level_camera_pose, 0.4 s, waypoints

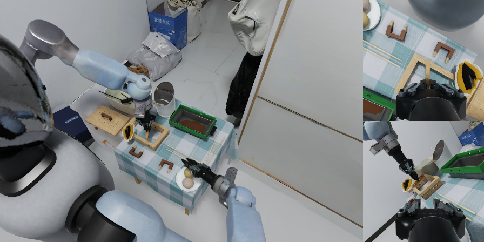R 15 900 492, -69 24 69, 67 58 47, 31. L -172 911 663, 0 100 -1, -100 0 7, 10. Camera 1001, 0 78 62, 100 0 0
R504725373431524569567558547031 L457728416500600499400500507010

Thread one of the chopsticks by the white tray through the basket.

R511729376428537558569537562032 L451730426500600500401500511000
